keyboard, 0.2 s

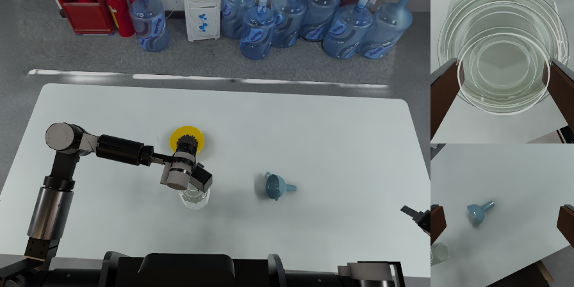R 487 689 135, -3 81 58, 76 40 -51, 74. L -74 1001 326, 0 100 0, 82 0 -58, 52. Camera 1162, 1 90 44, 100 -1 0

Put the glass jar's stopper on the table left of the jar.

R> a7 r2 w18 k3 q2 l5 L> r23 x40
